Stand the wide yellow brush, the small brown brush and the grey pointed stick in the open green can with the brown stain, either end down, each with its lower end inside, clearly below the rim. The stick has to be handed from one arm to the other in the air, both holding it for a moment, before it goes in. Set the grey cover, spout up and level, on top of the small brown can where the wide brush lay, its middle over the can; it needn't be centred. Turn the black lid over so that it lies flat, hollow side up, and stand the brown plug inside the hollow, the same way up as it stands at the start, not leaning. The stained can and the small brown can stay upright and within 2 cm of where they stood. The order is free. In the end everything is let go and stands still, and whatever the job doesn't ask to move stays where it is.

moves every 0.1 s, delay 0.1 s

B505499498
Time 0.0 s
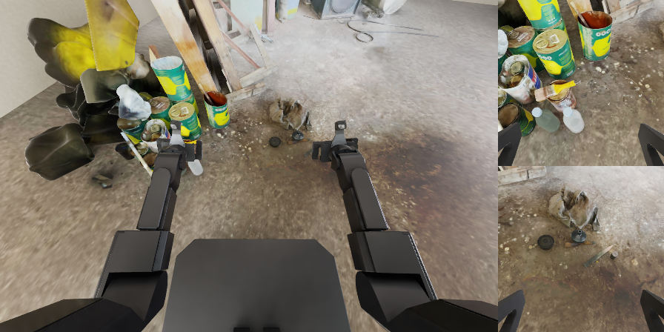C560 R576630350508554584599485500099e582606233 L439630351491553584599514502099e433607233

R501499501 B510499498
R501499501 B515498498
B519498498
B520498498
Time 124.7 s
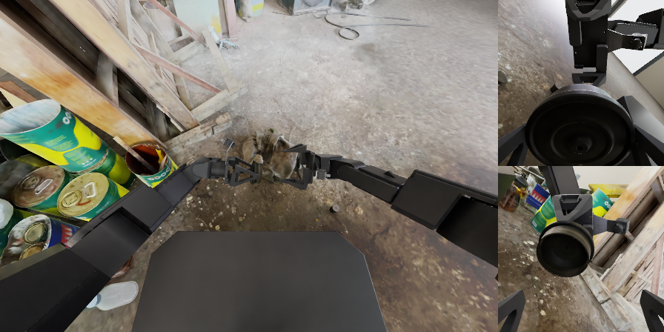C560 R524620322400502503500430572099e610571271 L504623319599512497506431428082e419590265

R487496496500497502500 L497490505499498494490
R487496496500498502500 L497490504499498494490
R487496497 L499494503499499496490
R488496497 L500493503499499496490
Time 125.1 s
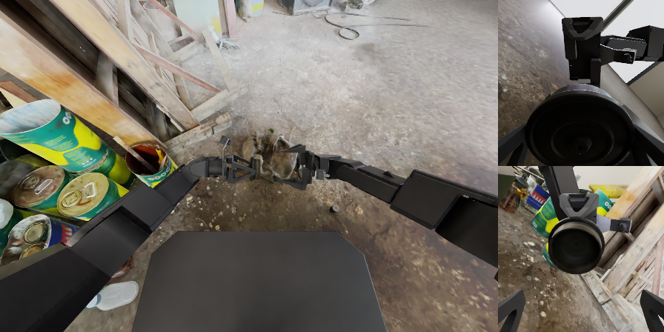C560 R524620322400502502500430572099e610571271 L503620320600506498503430429082e420590265

R488495497501498502500 L500492503499499495490
R488495497501498502500 L500492502500499496490
R490496497 L501498501
R493497498
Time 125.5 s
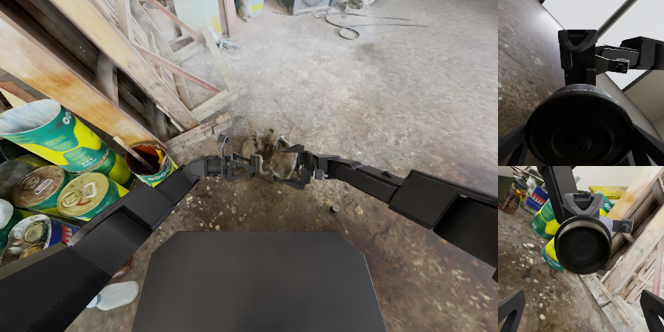C560 R522620322400501502500430572099e609572271 L502618321600501500500429429082e420590265

R493497498
R494498498
R497499499
R499499500
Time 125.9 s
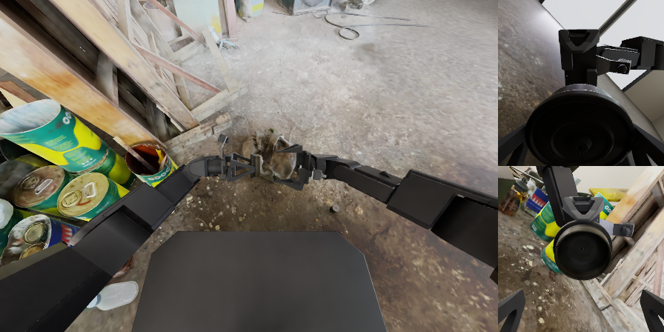C560 R521619321400501501500430571099e609572271 L503618321600501500500429429082e420590265

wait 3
R496499500
R493498499
R485497498
R479496498
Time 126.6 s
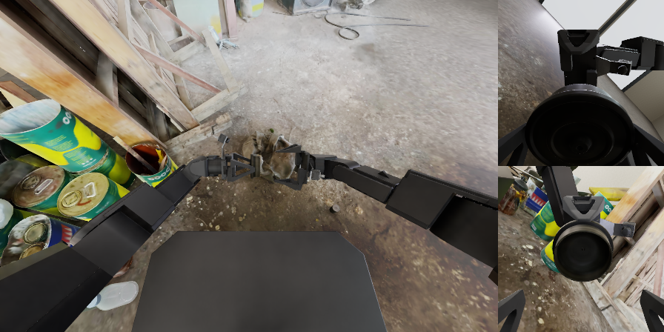C560 R519619321400501502500430571099e608572272 L503618321600500500500429429082e420590265

R474496497
R476495498
R485496499
R488497500
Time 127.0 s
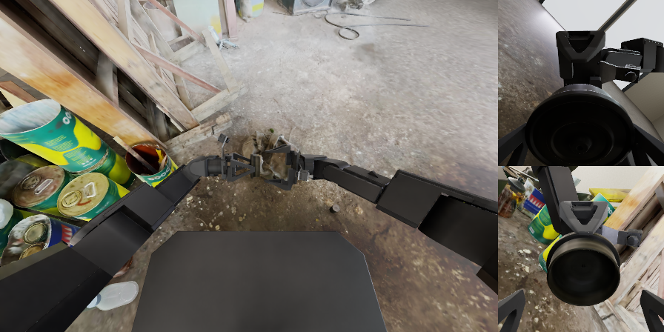C560 R510618320400500501500430571099e604575273 L503618321600500500500429429082e420590265

R489499500
R488499499
R492499499
R494499500
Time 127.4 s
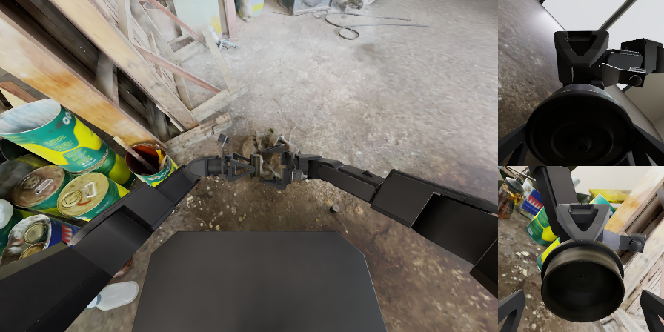C560 R506618320400500501500430571099e602575274 L503618321600500500500429429082e420590265

R495500501
R492499500
R493500500
R495500500
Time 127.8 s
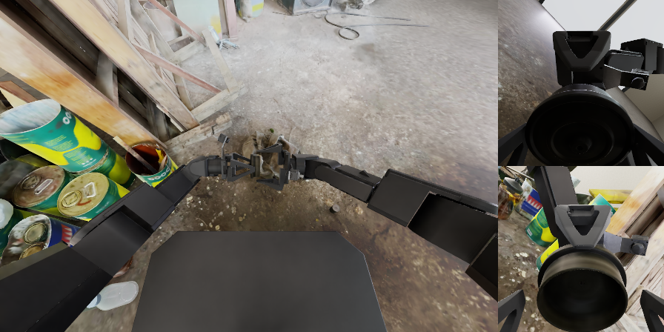C560 R504618320400500501500430571099e601576275 L503618321600500500500429429082e420590265

R496500501
R497500501
hold
hold
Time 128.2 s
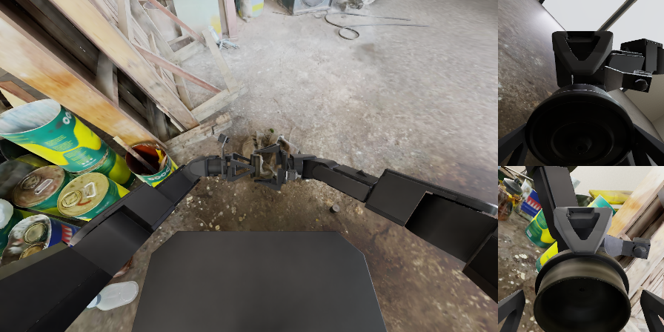C560 R502618320400500501500430571099e600576275 L503618321600500500500429429082e420590265

hold
hold
R501500500500500500460
R500500500500500500460
R500499500500500500460
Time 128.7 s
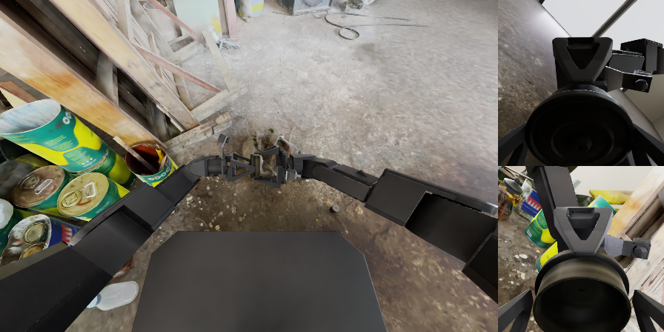C560 R502618320400500500500430571079e600576275 L503618321600500500500429429082e420590265

R500499500499500500460
R500499500499500500460
R501499501500500500460
L500499500499500500519
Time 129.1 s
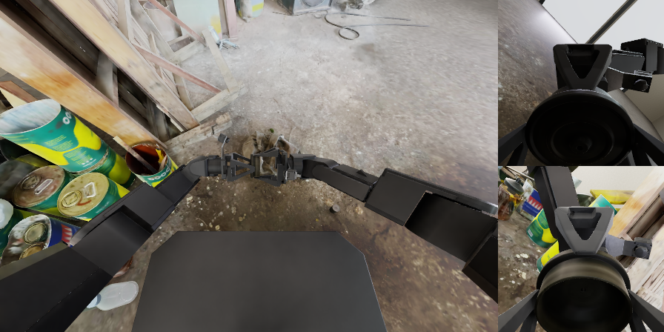C560 R502618320400501500499430571072e600576275 L502618321600500500500429429082e420590265

L500499500500500500519
L499499500500500500518
hold
hold
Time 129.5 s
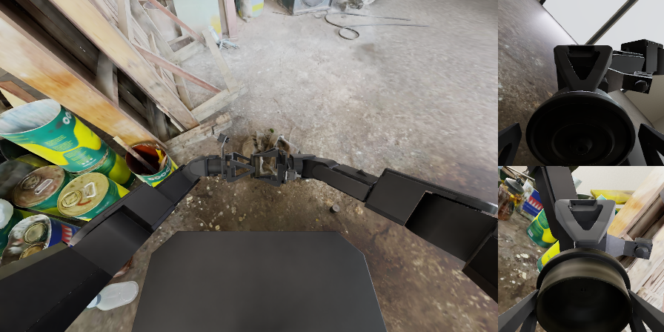C560 R502618320400501500499430571072e600576275 L502618321600500500500429429099e420590265

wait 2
R503499500
R505499500 L498500500
R513501500499501499490 L497500500
R520504501498502498490 L496500500
R529512500495506494490 L494500500
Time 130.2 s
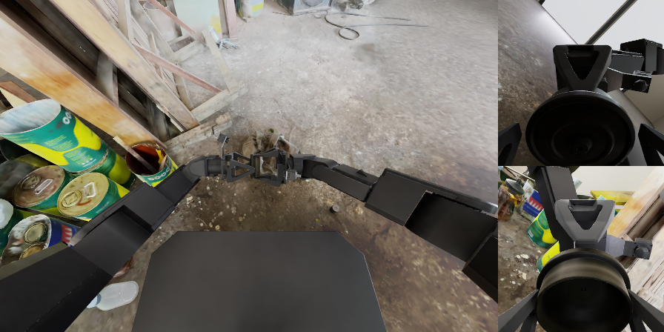C560 R503618320400501500499430571071e601576275 L502618321600500500500429429099e420590265

R534518500492509490490 L492501500
R535521497491510488490 L490501500
R534525493489510488490 L487502501
R523516492493506493490 L487503501
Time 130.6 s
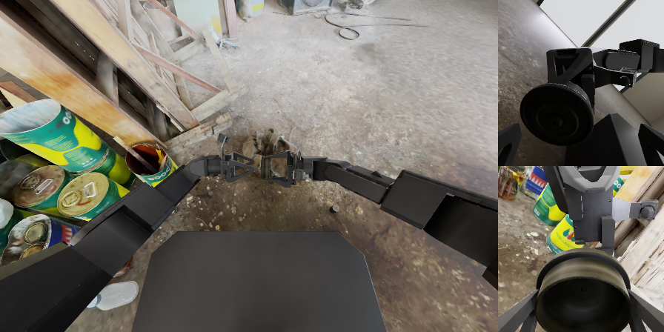C560 R515627321402519511497439579071e607573272 L502617321600498499498430429099e420590265

R524515496493507493490 L485503502
R527519497491510489490 L483503502
R535525495489511487490 L480503503
R538525494489512487490 L478504503499498503500
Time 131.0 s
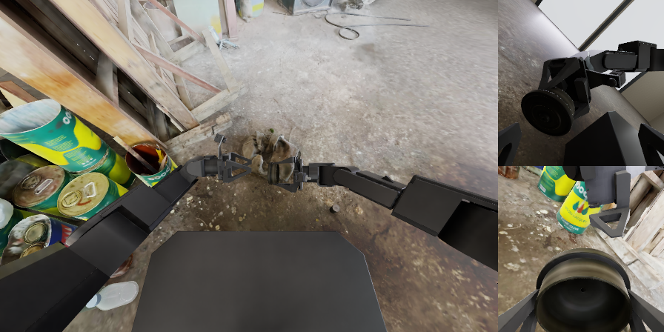C560 R523635320408535519498449586071e612572268 L499617320600498499498429429099e418589265

R535524496489512487490 L478502504500498503500
R534523495489511487490 L478501503501498503500
R535523496490511487490 L480500502501498503500
R536524496490512487490 L480499501501498503500
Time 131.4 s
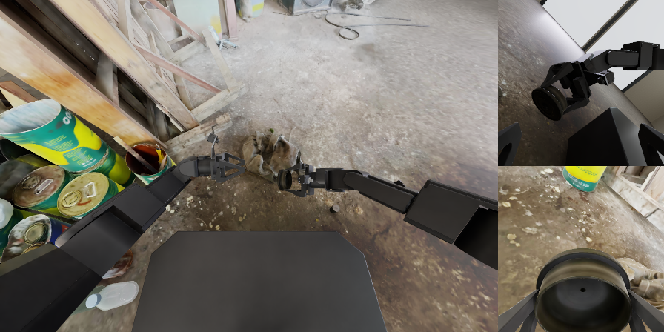C560 R533644320419553525502460592071e615570265 L494618321600500500500429429099e415588264

R537525495489512487490 L480498502502497503500
R537526495488512487490 L479500501501497504500
R539527497489512486490 L479501498501497504500
R542528497489513485490e503504489 L479501498501496504500
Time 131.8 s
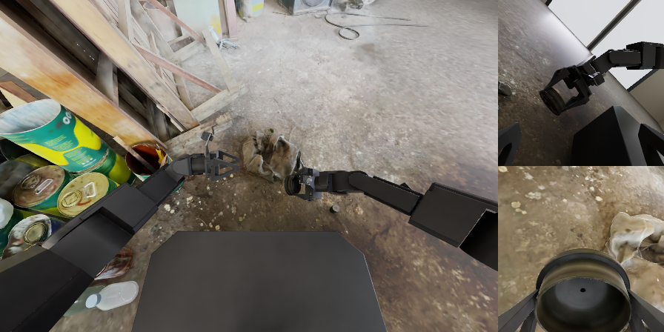C560 R544654319436572526510474596071e616570263 L489616322600504503505431427099e411586262

R541528495489513486490e501505489 L480500498501496505500
R537528495489514487490 L480499498502496505500
R524518496493508492490 L485499498502497503500
R517517497493508493490 L485499499501497503500
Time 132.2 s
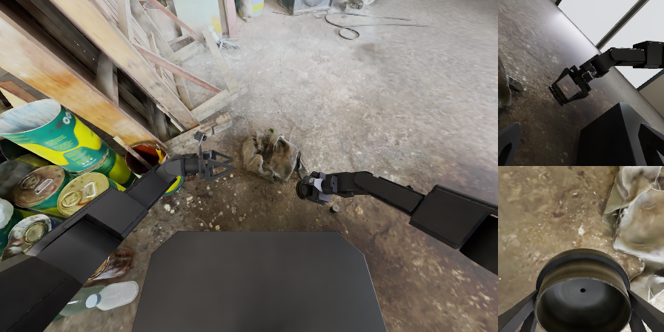C560 R558663318454585525520483596071e616571261 L485616322599508507511433426099e407586259

R517521495490510490490 L484501498501497505500
R514524496489512488490 L479499498502496506500
R511523498489512487490 L478499498502495505500
R503521499490512488490 L480498498502496505500
